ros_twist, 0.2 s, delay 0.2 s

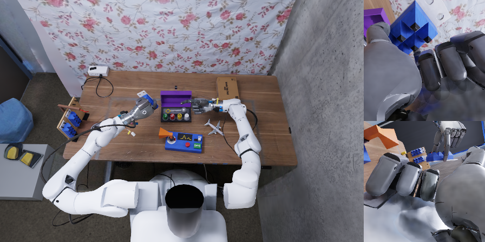R 557 -38 259, -55 73 41, -30 -63 71, 66, tips -67 -126 230, -65 -206 232, -21 -142 134, -1 -145 130, 17 -145 120. L 555 185 269, 93 10 -34, 27 -82 50, 51, tips -81 138 217, -83 204 217, -35 150 115, -16 152 116, 7 158 113. Camera -142 16 1306, 49 -2 -87, 0 -100 2

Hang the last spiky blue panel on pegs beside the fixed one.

right_twist: {linear: {x: 0.000, y: 0.000, z: 0.000}, angular: {x: 0.00, y: 0.00, z: 0.00}}
right_gripper: {position: 0.070}
right_thumb: {thumb_x: 0.000, thumb_y: 0.000, thumb_z: 0.000}
right_index: {index_x: 0.000, index_y: 0.000, index_z: 0.000}
right_middle: {middle_x: 0.000, middle_y: 0.000, middle_z: 0.000}
right_ring: {ring_x: 0.000, ring_y: 0.000, ring_z: 0.000}
right_little: {little_x: 0.000, little_y: 0.000, little_z: 0.000}
left_twist: {linear: {x: 0.011, y: 0.123, z: -0.046}, angular: {x: 0.20, y: 0.06, z: 0.39}}
left_gripper: {position: 0.024}
left_thumb: {thumb_x: 0.000, thumb_y: 0.000, thumb_z: 0.000}
left_index: {index_x: 0.000, index_y: 0.000, index_z: 0.000}
left_middle: {middle_x: 0.000, middle_y: 0.000, middle_z: 0.000}
left_ring: {ring_x: 0.000, ring_y: 0.000, ring_z: 0.000}
left_little: {little_x: 0.000, little_y: 0.000, little_z: 0.000}
